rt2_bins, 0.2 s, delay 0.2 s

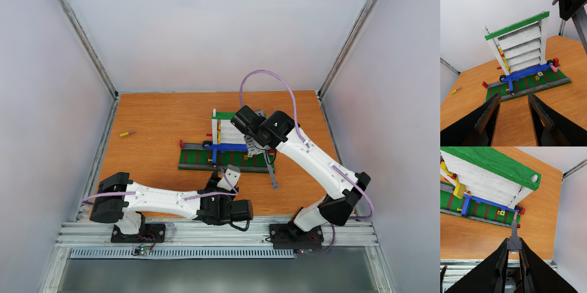R 252 -155 278, 50 -16 -85, 19 -94 29, 14. L 165 -20 213, 94 -10 -33, -20 -93 -29, 43. Camera -173 -9 944, 52 0 -85, 0 -100 0

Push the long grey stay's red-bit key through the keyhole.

0 129 143 130 152 126 111 255 128 128 128 128 128 128 135
